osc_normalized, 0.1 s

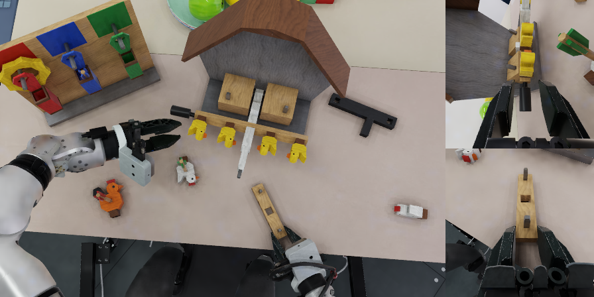R 181 -154 9, 76 46 -46, 51 -86 -1, 22. L 343 52 96, 37 -87 -32, -52 9 -85, 28. Camera 141 -49 820, 24 2 -97, 7 -100 0

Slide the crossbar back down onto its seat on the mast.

[0.005, 0.002, 0.065, 0.000, 0.000, 0.000, 1.00, 0.000, 0.000, 0.000, 0.000, 0.000, 0.000, 0.31]
